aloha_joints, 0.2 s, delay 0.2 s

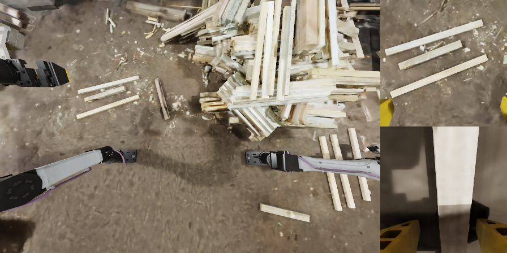R joints -92 148 133 -75 0 -92, -17 -897 12, 0 -1 -100, 0 -100 1, 52. L joints 13 77 98 -83 5 12, 278 453 302, 47 2 -88, 1 -100 -2, 94. Camera 72 1 606, 16 1 -99, 1 -100 -1
[0.232, 1.351, 1.709, -1.440, 0.087, 0.203, 1.00, -1.607, 2.575, 2.328, -1.312, -0.003, -1.600, 0.55]

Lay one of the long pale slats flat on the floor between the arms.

[0.232, 1.351, 1.709, -1.440, 0.087, 0.203, 1.00, -1.607, 2.572, 2.318, -1.289, -0.004, -1.591, 0.13]
